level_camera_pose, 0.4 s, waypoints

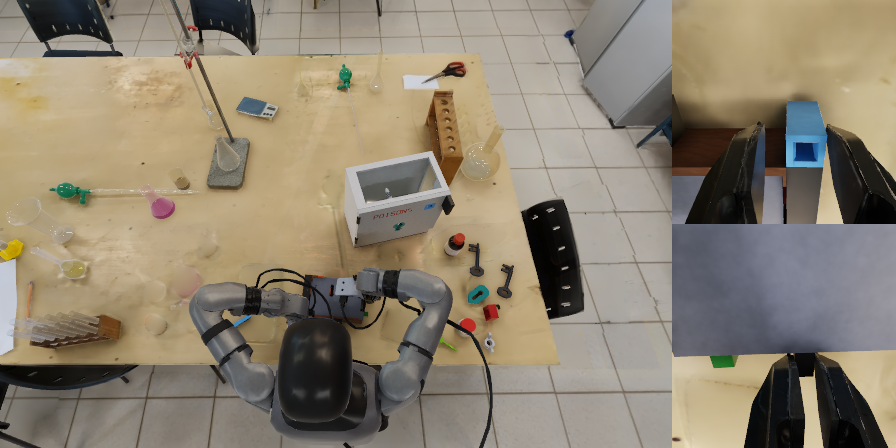R 85 986 253, 6 100 1, 13 -2 99, 10. L -97 984 184, 3 100 -2, -99 4 11, 33. Camera 1024, -1 90 44, 100 1 0
R521747313506600501513498599010 L476746296503600498401504511033

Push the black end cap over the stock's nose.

R521747313506600501513498599000 L473740301512599498401512510033
